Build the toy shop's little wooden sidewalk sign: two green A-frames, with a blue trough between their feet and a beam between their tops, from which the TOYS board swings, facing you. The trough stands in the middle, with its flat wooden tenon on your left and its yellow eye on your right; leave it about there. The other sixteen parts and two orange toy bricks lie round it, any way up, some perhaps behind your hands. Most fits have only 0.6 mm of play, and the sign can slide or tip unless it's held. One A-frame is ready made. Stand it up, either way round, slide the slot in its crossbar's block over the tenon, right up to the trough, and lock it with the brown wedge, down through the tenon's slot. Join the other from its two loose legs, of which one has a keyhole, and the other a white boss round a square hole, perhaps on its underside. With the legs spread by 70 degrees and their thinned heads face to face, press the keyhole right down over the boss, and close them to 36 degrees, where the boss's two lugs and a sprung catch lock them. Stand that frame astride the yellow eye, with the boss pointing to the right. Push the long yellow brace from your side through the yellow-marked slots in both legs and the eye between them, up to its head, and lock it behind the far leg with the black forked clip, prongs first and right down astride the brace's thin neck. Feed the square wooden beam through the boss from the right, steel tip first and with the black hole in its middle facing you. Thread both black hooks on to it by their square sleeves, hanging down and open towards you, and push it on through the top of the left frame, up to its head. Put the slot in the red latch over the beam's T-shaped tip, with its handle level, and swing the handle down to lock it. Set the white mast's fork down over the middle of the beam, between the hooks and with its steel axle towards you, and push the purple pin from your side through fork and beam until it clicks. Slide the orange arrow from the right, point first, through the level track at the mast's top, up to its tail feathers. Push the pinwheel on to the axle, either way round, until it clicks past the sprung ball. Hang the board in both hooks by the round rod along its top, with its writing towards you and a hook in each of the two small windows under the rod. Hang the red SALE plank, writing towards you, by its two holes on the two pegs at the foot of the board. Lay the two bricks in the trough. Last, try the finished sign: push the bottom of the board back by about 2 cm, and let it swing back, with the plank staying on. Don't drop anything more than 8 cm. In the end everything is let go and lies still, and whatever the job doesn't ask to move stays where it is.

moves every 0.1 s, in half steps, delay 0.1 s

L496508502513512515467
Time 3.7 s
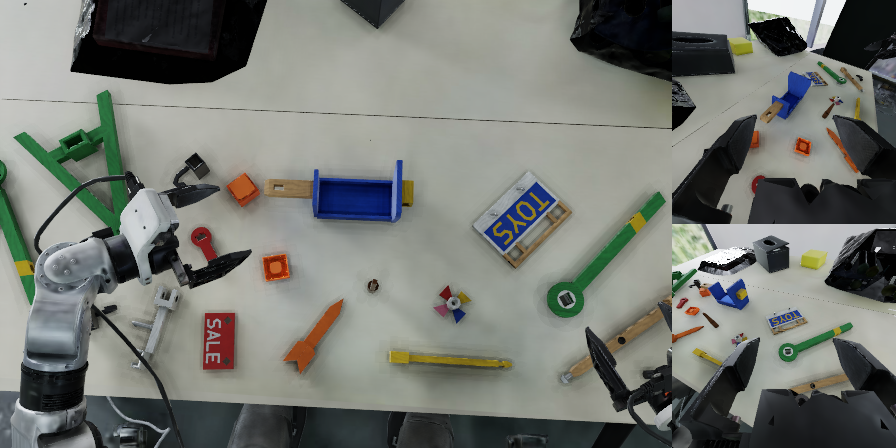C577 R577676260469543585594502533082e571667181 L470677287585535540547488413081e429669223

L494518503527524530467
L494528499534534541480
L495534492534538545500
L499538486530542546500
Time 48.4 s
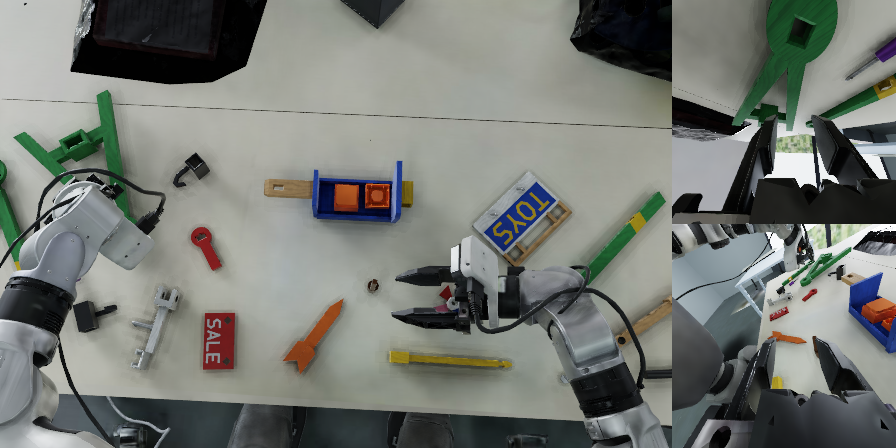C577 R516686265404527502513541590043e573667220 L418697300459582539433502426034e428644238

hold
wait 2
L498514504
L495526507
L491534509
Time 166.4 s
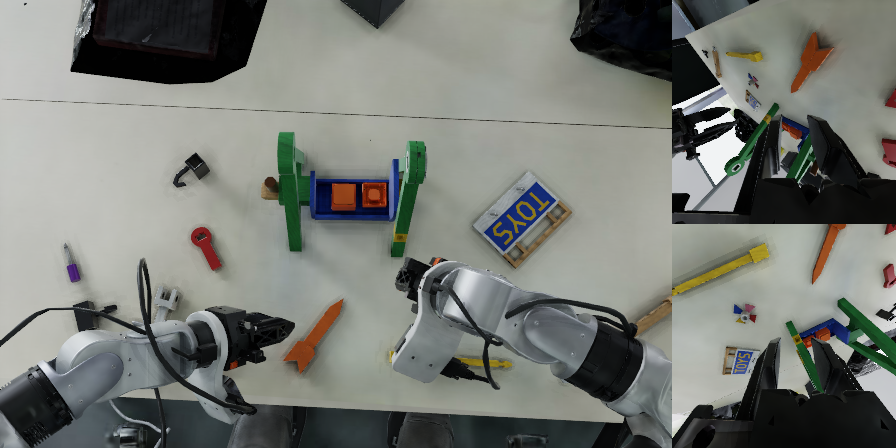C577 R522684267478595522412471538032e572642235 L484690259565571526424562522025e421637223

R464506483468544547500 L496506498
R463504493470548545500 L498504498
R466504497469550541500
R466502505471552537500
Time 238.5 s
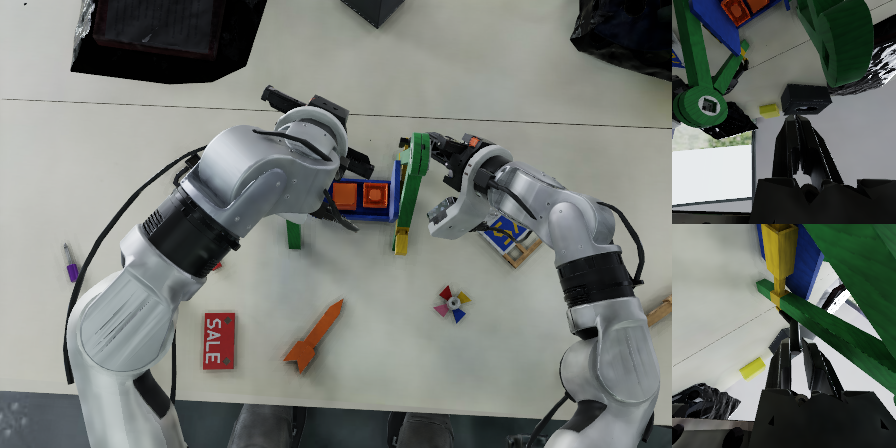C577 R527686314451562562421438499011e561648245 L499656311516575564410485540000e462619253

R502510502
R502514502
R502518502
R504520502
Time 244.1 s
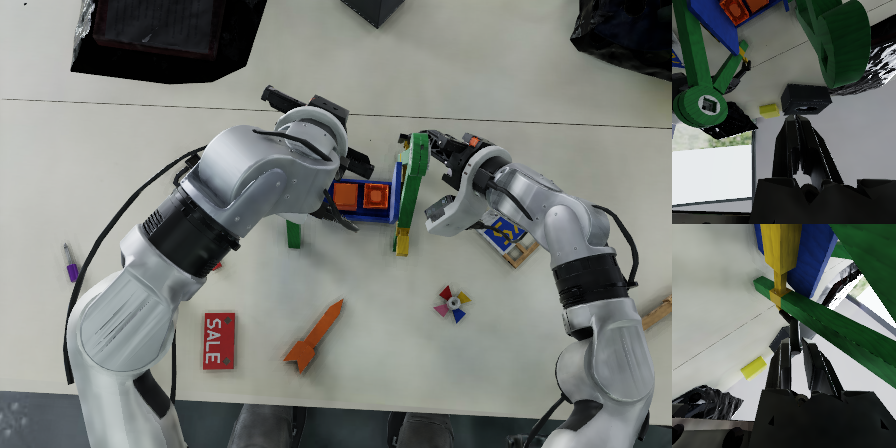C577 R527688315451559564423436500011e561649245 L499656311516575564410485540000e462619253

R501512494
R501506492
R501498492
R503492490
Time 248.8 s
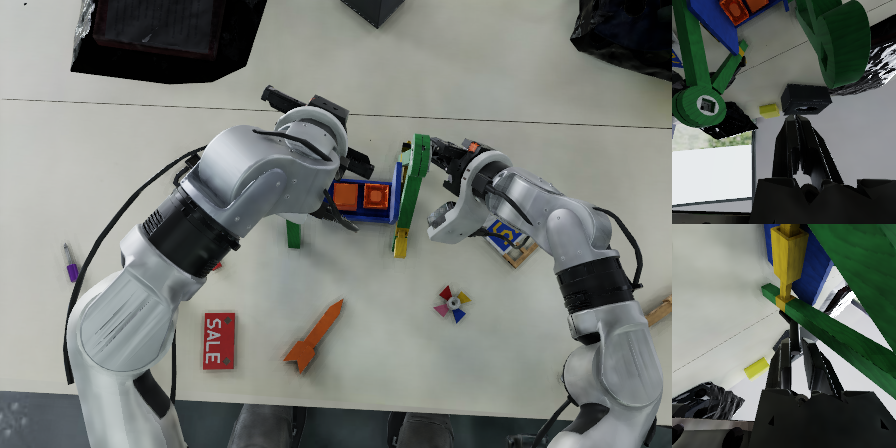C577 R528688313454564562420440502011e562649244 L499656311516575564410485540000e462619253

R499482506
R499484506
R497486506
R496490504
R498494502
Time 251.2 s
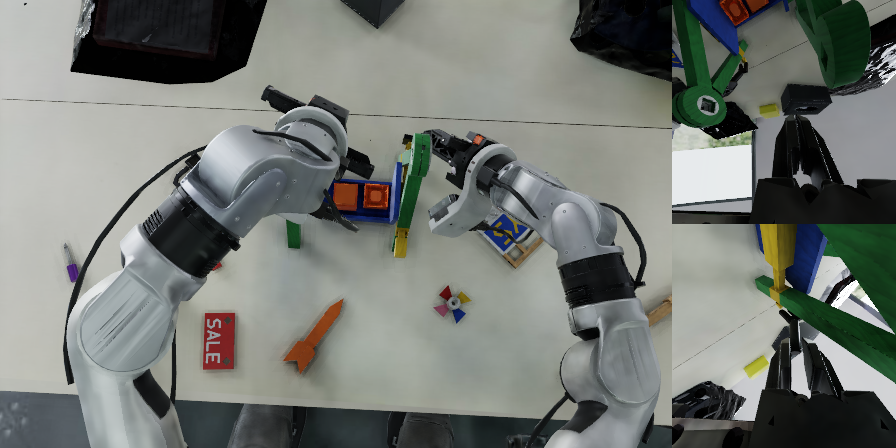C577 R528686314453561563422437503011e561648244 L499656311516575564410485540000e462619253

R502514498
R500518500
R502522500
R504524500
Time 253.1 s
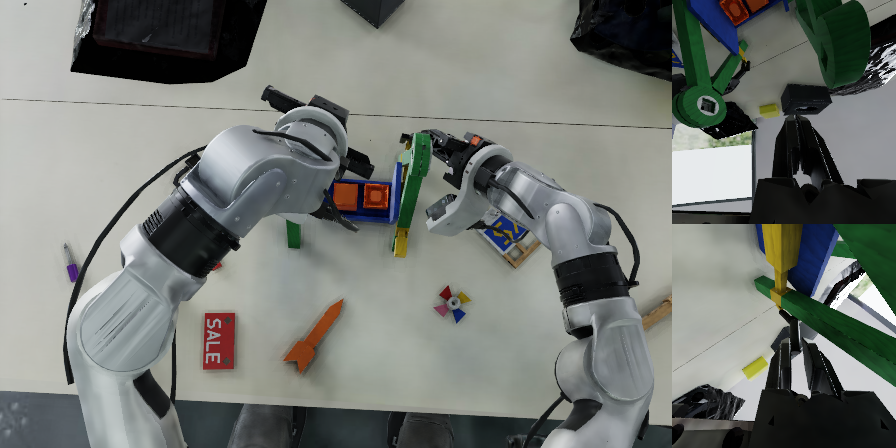C577 R528688315452560564423437502011e561649245 L499656311516575564410485540000e462619253

R505488486496492504490
R503486490501494506490
R502492496
R498494502
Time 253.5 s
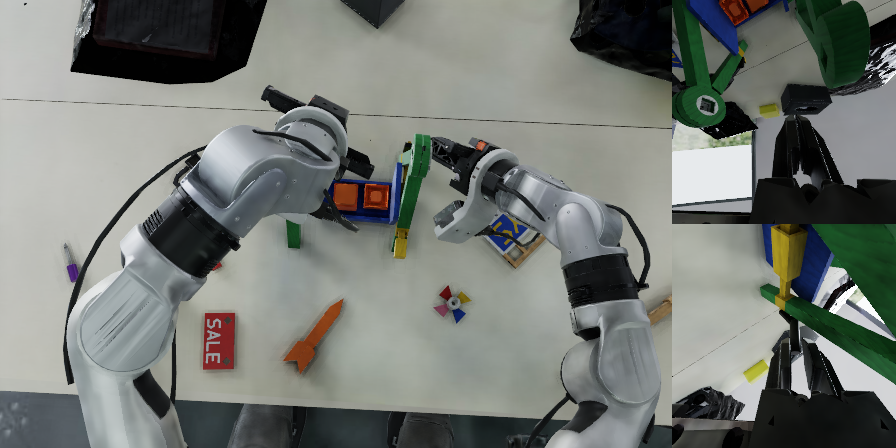C577 R529688312450562560423436501011e562648244 L499656311516575564410485540000e462619253

R496494504
R496494504
R498492504
R498492502
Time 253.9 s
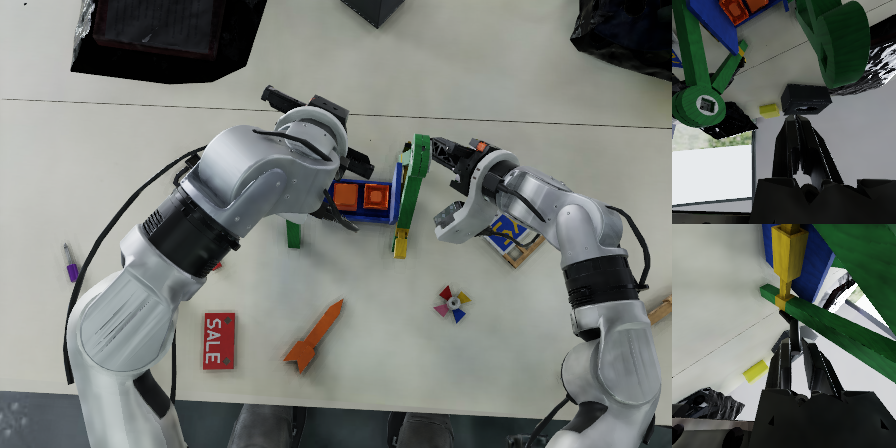C577 R529688312449561561423436501011e562648244 L499656311516575564410485540000e462619253

R498492502
R498490502
R498492502
R498492502
R498492504
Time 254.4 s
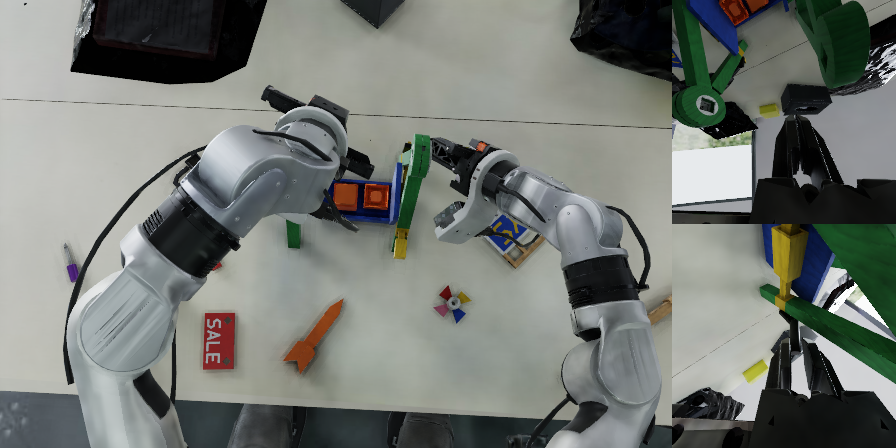C577 R529688312449561561423436500011e562648244 L499656311516575564410485540000e462619253

R498494502
R498494502
R498494502
hold
hold
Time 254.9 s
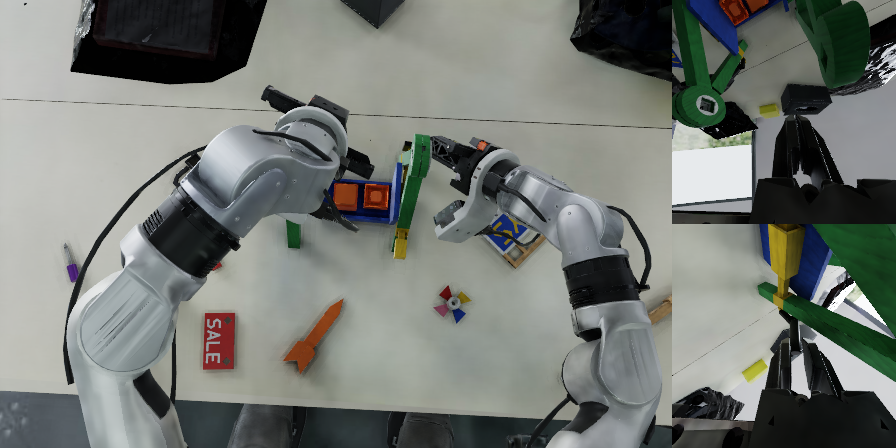C577 R529687313449560561424435500011e562648244 L499656311516575564410485540000e462619253

hold
hold
R500504500
R498506500
R498510502
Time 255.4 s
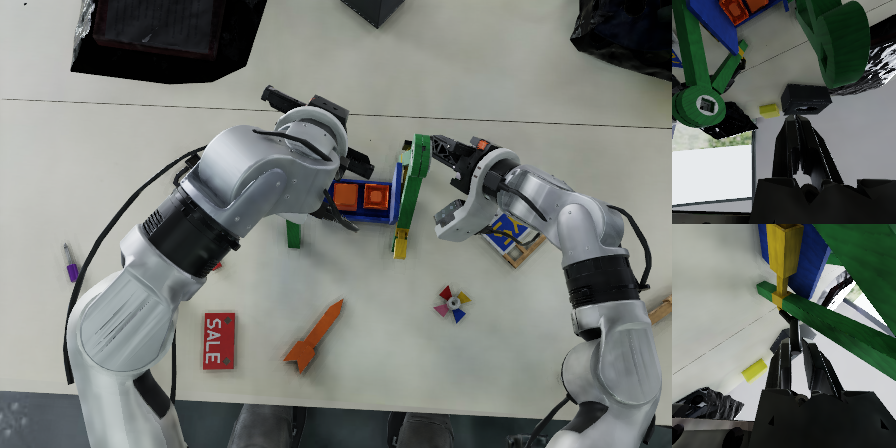C577 R529687313448560561424435500011e562648244 L499656311516575564410485540000e462619253

R500514502
R504516502
R506516499
R504520500
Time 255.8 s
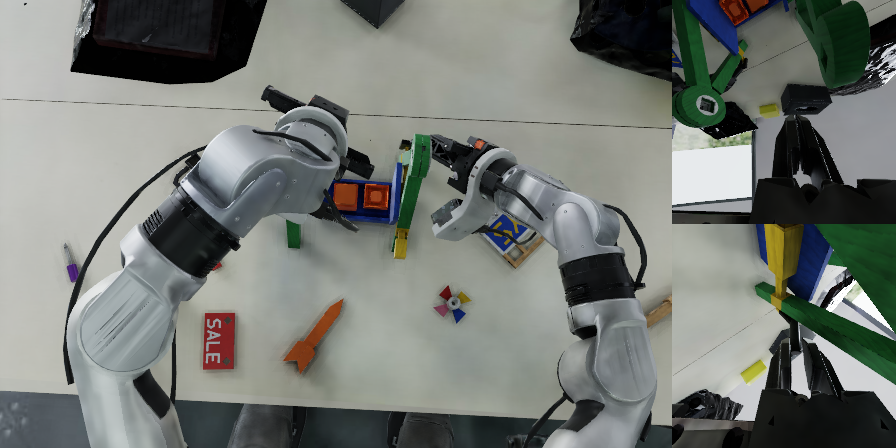C577 R528688313448559561425434499011e561649245 L499656311516575564410485540000e462619253

R504524498
R506528497
R507532493493500495490
R507532493493500495490
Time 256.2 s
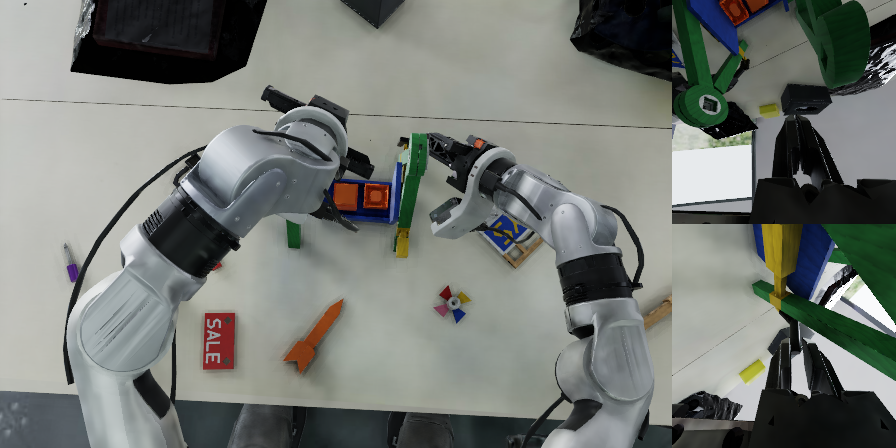C577 R527688314447557562426433498011e561649245 L499656311516575564410485540000e462619253

R505530490493498493490
R505530490493498493490
R507530489491500493490
R507530489491500493490
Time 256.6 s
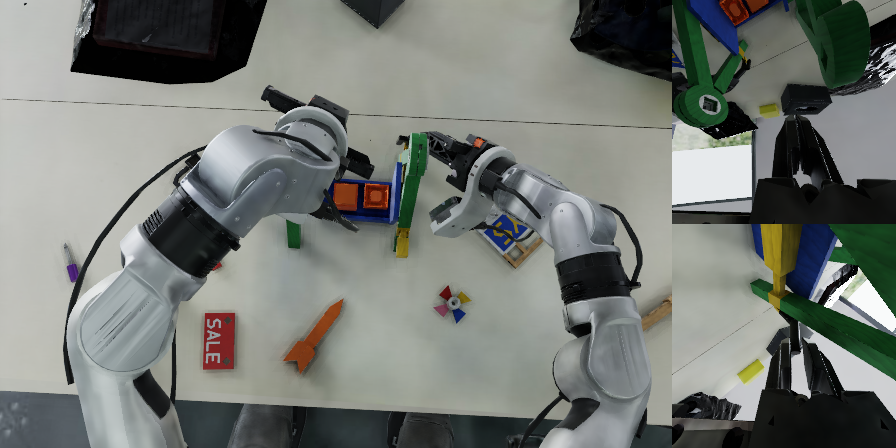C577 R527688315446556563426432497011e560649245 L499656311516575564410485540000e462619253

R507530487491500493490
R507530487491500493490
R507530487491500493490
R509530489491500493490
R507524491493500495490
R503516494495500494490
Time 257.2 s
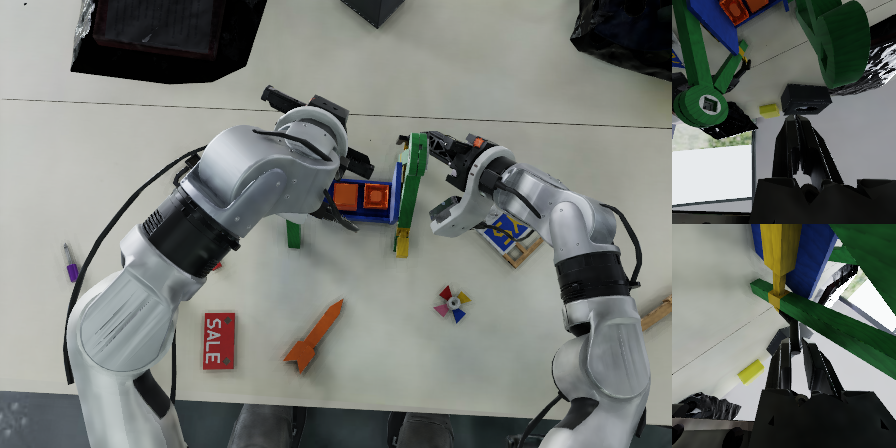C577 R527688315446556563427432497011e560649245 L499656311516575564410485540000e462619253

R501510494496498496490
R502504498498500498490
R500500498
R498494500500500500490
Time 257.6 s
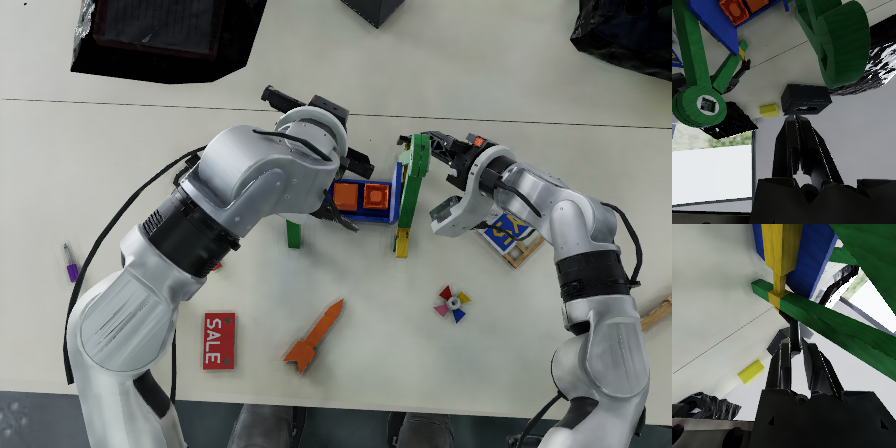C577 R527688315446557562426433497011e560649245 L499656311516575564410485540000e462619253

R502490498498498498490
R503488494493496495490
R509492491493498495490
R513504487493500495490
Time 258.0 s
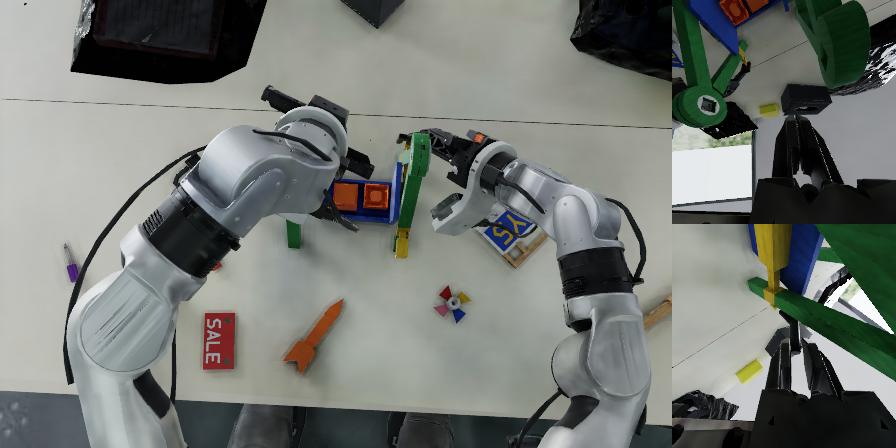C577 R527685314446558561425434497011e559647246 L499656311516575564410485540000e462619253

R509508489
R501510494
R500508496
R502506498
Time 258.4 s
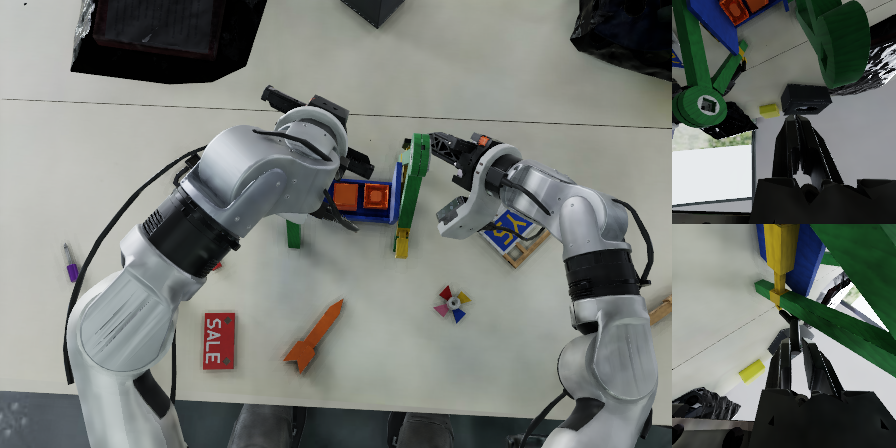C577 R529686313447560560424435498011e560647245 L499656311516575564410485540000e462619253

R502506498
R502504500
R502504500
R502504500
R502504500
R502504498
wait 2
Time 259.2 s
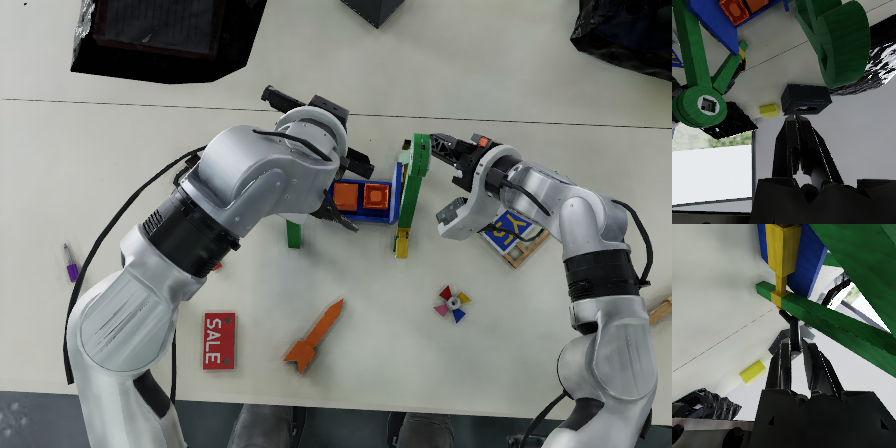C577 R529687313447560559424435499011e560647245 L499656311516575564410485540000e462619253

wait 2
R500500500
R500502500
R498504500
R498506500
R498508500
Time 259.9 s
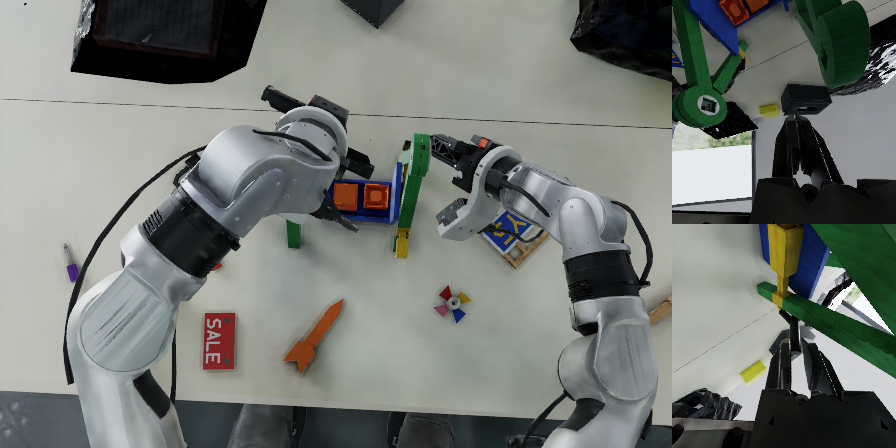C577 R529687313447561560424435499011e561647245 L499656311516575564410485540000e462619253

R498508500
R500506500
R500504502
R500504502
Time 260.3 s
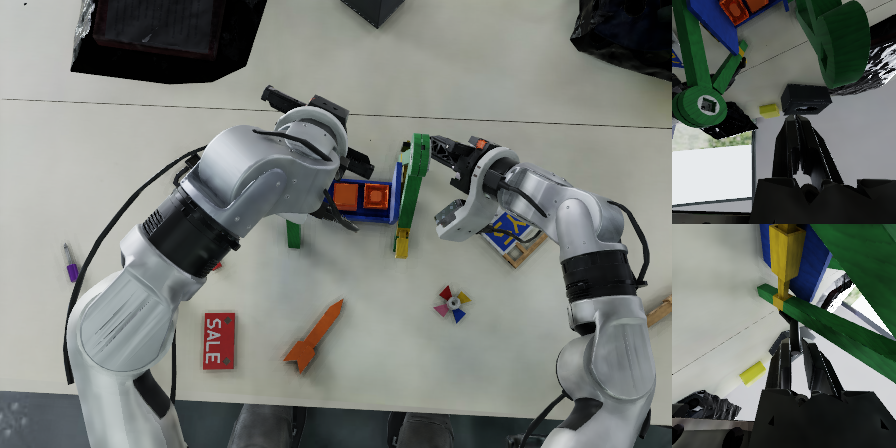C577 R528688313447561559424435498011e560648245 L499656311516575564410485540000e462619253

R500504504
hold
R500502502
R500500504
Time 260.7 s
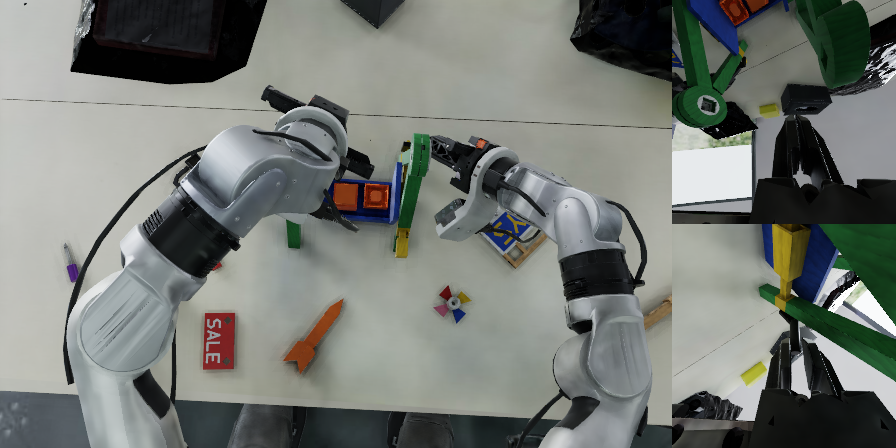C577 R529689313447561559424435499011e560648246 L499656311516575564410485540000e462619253

R498500504
R500500504
R500500504
hold
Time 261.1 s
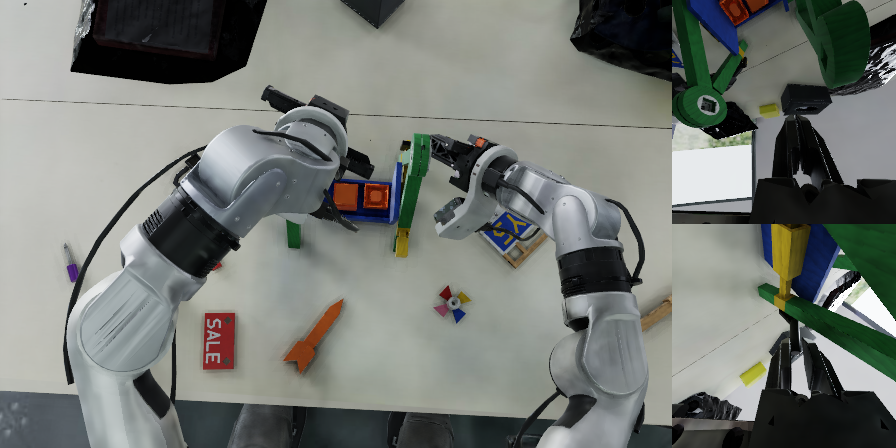C577 R528689314447561559424435498011e559648246 L499656311516575564410485540000e462619253

hold
hold
hold
hold
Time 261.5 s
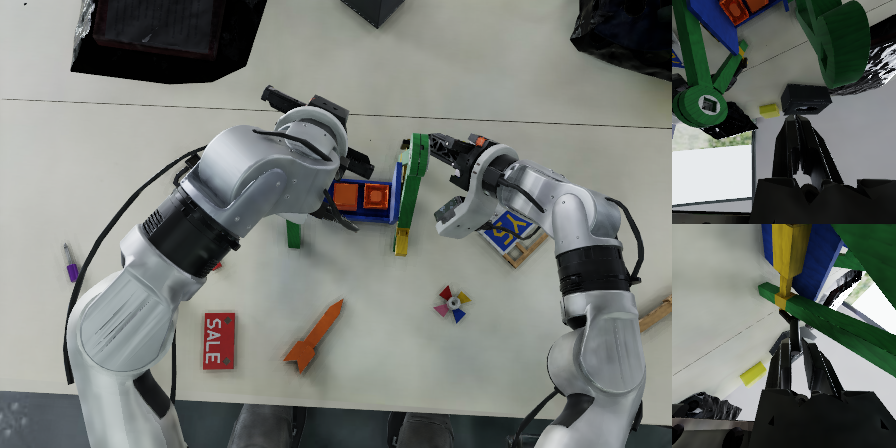C577 R528689314447561559424435498011e558647246 L499656311516575564410485540000e462619253

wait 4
R500502500
R500506500
R500508500
R500510500
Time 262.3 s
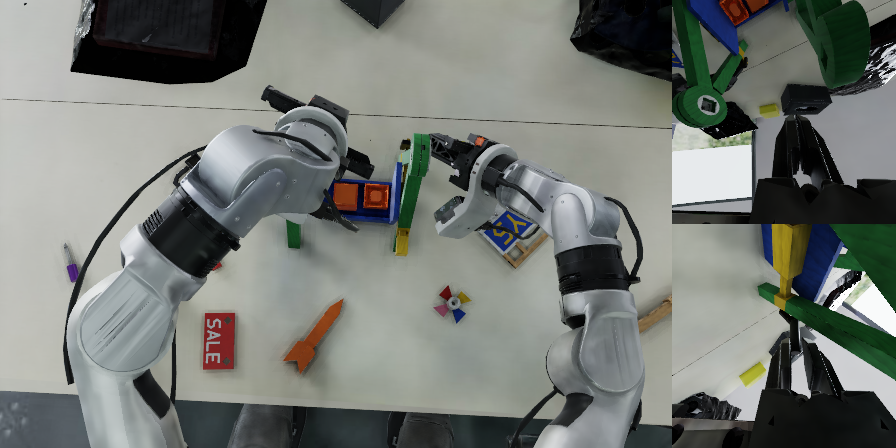C577 R528689314447561559424435498011e558647247 L499656311516575564410485540000e462619253

R502512500
R502514500
R502518500
R504520498
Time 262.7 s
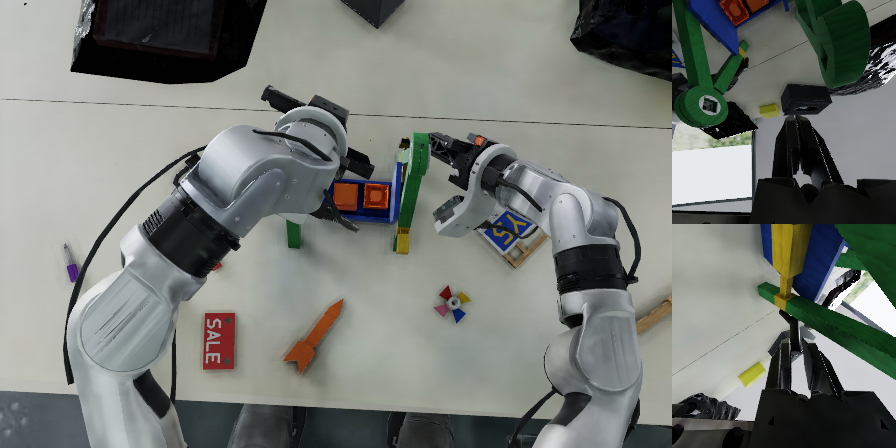C577 R528689315446559560425434497011e558648247 L499656311516575564410485540000e462619253

R504524496
R503526494
R503528494496500496490
R503532492493500495490
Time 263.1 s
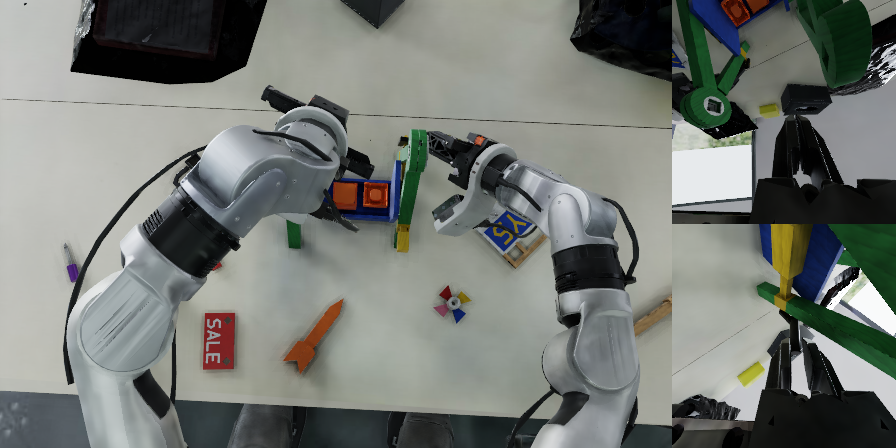C577 R528689315445558561426433496011e557648247 L499656311516575564410485540000e462619253

R505532492493500495490
R500500500500500500490
hold
hold
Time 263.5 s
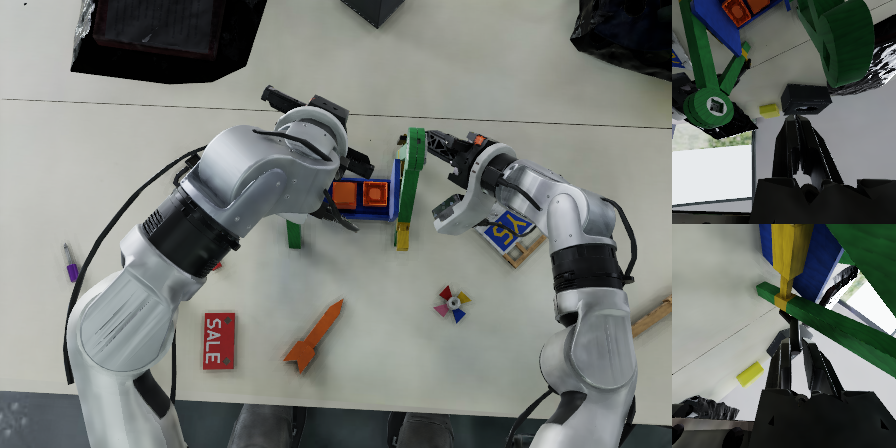C577 R528689315445557561426433496011e557648247 L499656311516575564410485540000e462619253

R502504500
R504504500
R504504500
R502504500
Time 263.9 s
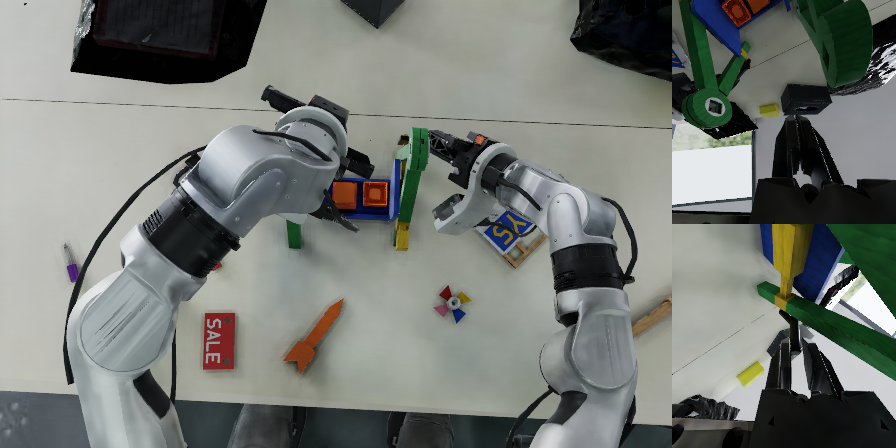C577 R528689315445557561426433496011e556648247 L499656311516575564410485540000e462619253

R502504500496502498490
R500502502492502499490
R498500502490502499490
R502502500490504499490
R502502498492502499490
R500502500494502499490
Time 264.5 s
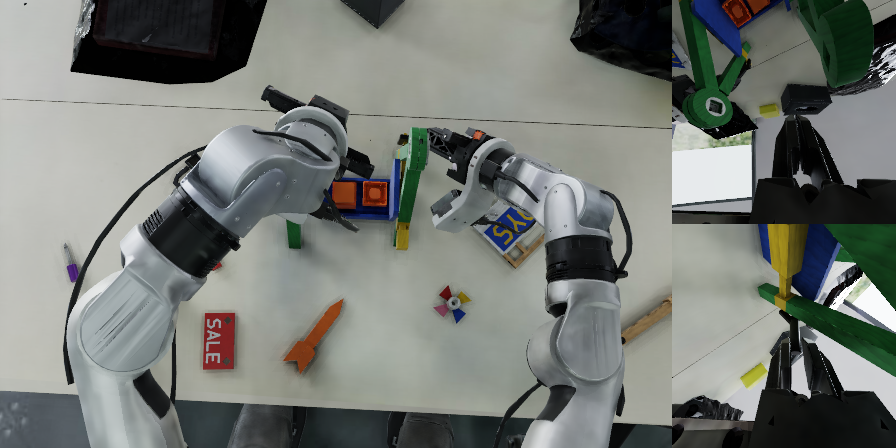C577 R528689316447561559425434501011e553647249 L499656311516575564410485540000e462619253

R502502500
hold
R500502498
R500504496
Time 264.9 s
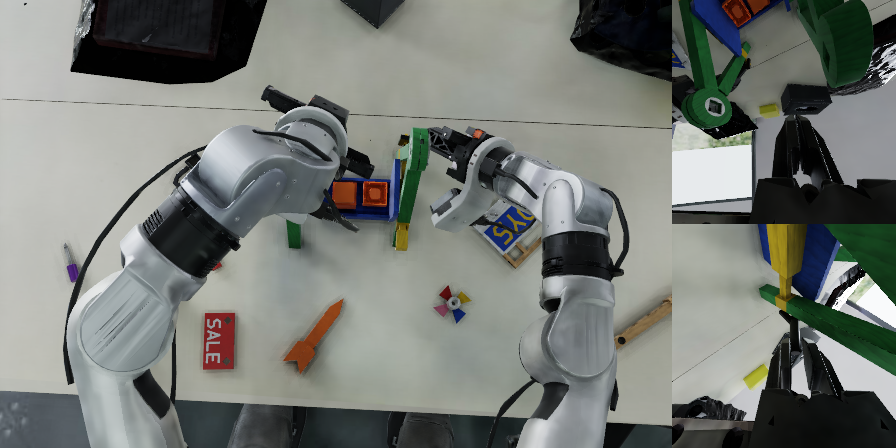C577 R528689316448562558425434503011e551646250 L499656311516575564410485540000e462619253

R502504498
R502504498
R504506498
R502506498
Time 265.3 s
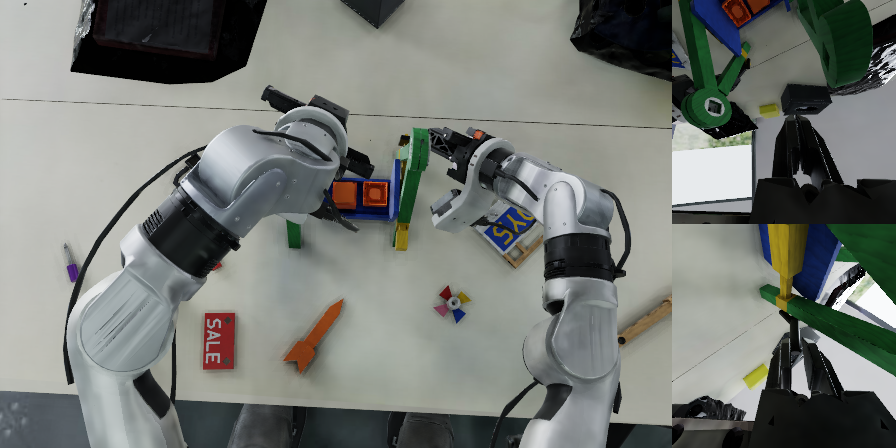C577 R528690316447562558425434503011e552647249 L499656311516575564410485540000e462619253

R502508500
R500508498
R500508498
R500506498
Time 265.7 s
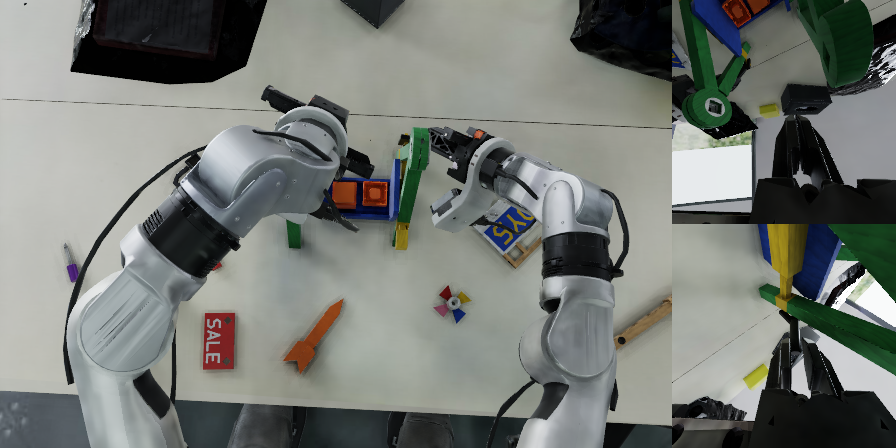C577 R528690316447561559426433503011e551647250 L499656311516575564410485540000e462619253

R500508498
R500508498
R500508498
R500508498
R500506496
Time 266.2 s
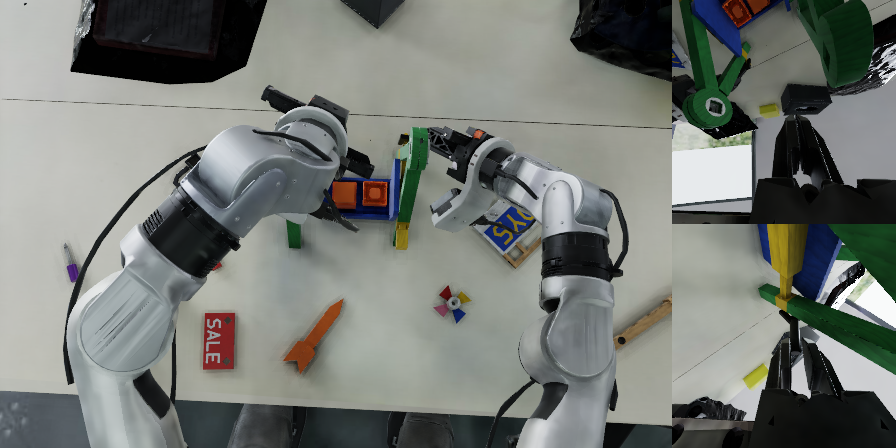C577 R528690316447561559426433503011e551647250 L499656311516575564410485540000e462619253

R500506496
R500506498
R502506498
R502506496
